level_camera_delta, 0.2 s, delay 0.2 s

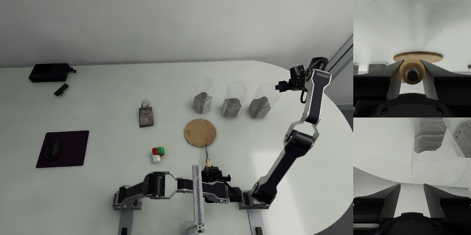R 507 744 618, -9 81 58, -99 1 -17, 44. L 136 927 268, -1 61 79, -100 0 -1, 24. Camera 989, -2 86 51, 100 2 0

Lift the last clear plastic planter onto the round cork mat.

R497534517499500500495 L500500500500500500476
